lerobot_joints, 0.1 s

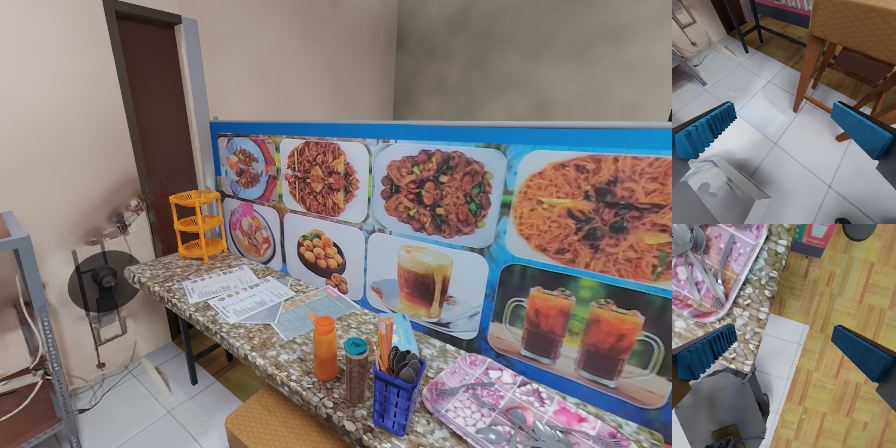R joints 159 -3 21 109 -106 75 46, 405 -611 155, 33 -12 -94, -36 -93 -1, 92. L joints -81 -95 98 -77 28 22 -25, 579 421 -158, 75 1 -66, -1 -100 -3, 91. Torso joints 556. Base. Head 0 19. Camera 134 0 722, 95 0 -32, 0 -100 -1
{"right_j1.pos": 158.6, "right_j2.pos": -3.5, "right_j3.pos": 21.2, "right_j4.pos": 109.3, "right_j5.pos": -105.5, "right_j6.pos": 75.3, "right_j7.pos": 45.8, "right_grip.pos": 99, "left_j1.pos": -81.3, "left_j2.pos": -95.1, "left_j3.pos": 98.4, "left_j4.pos": -76.6, "left_j5.pos": 27.9, "left_j6.pos": 22.2, "left_j7.pos": -24.7, "left_grip.pos": 99, "t1.pos": 556.4, "forward.pos": 0.0, "left.pos": 0.0, "turn_left.pos": 0.0, "pan.pos": 0.0, "tilt.pos": 18.9}

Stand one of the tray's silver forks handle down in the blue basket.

{"right_j1.pos": 158.6, "right_j2.pos": -3.5, "right_j3.pos": 21.2, "right_j4.pos": 109.3, "right_j5.pos": -105.5, "right_j6.pos": 75.3, "right_j7.pos": 45.8, "right_grip.pos": 99, "left_j1.pos": -81.3, "left_j2.pos": -95.1, "left_j3.pos": 98.4, "left_j4.pos": -76.6, "left_j5.pos": 27.9, "left_j6.pos": 22.2, "left_j7.pos": -24.7, "left_grip.pos": 99, "t1.pos": 556.4, "forward.pos": 9.6, "left.pos": 2.3, "turn_left.pos": 0.9, "pan.pos": 0.0, "tilt.pos": 18.9}
